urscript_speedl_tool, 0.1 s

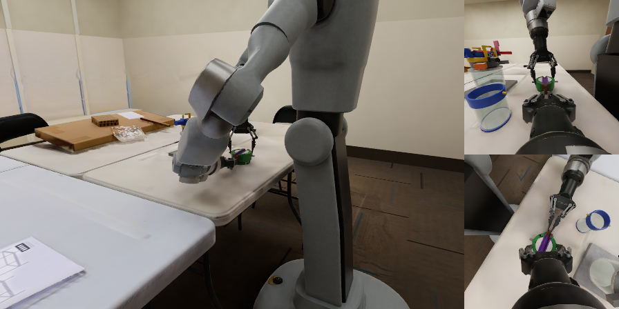R 36 336 1119, -1 97 -26, -100 0 3, 80. L 8 350 1065, 43 26 86, 89 0 -45, 11. Camera 371, 0 29 96, 100 0 0

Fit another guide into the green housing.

speedl(in_tool([0.000, 0.000, 0.000, 0.00, 0.00, 0.00]), a=5) # right
rq_move(6) # right
speedl(in_tool([0.011, 0.001, 0.009, -0.01, 0.05, -0.05]), a=5) # left
rq_move(175) # left
